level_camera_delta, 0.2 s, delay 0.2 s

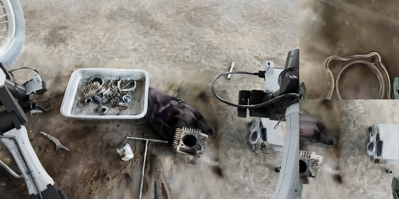R 297 526 343, 4 90 44, 99 1 -12, 98. L -470 813 571, 47 87 18, 34 1 -94, 98. Camera 830, 0 81 58, 100 0 0

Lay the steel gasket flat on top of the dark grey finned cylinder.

R500500500 L503508494497500499500
